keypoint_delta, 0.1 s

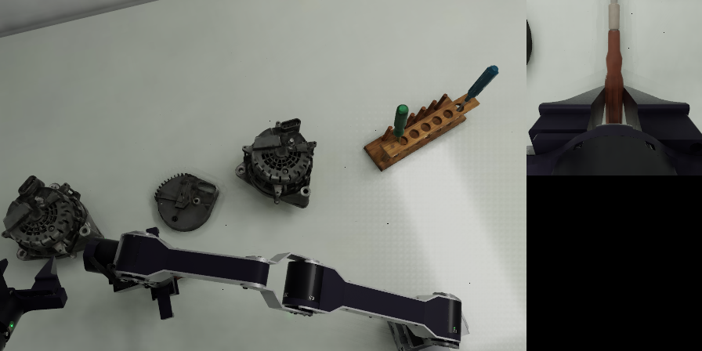R -189 933 120, -1 100 0, 24 0 -97, 17. L -369 728 115, -5 65 76, -100 0 -6, 73. Camera 967, 0 94 34, 100 0 0

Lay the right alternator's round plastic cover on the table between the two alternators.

R501512499507501482499500516 L500500500495500500504500500
